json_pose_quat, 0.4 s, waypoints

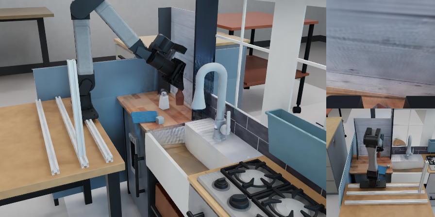R 391 -49 98, 82 7 -57, 8 -100 0, 14. Camera -195 -1178 534, 38 84 -38, 91 -41 0
{"arm": {"position": [0.391, -0.049, 0.098], "rotation": [0.019, -0.885, -0.035, -0.463], "gripper": 0.014}}

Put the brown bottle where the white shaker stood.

{"arm": {"position": [0.391, -0.039, 0.098], "rotation": [0.018, -0.886, -0.033, -0.463], "gripper": 0.000}}
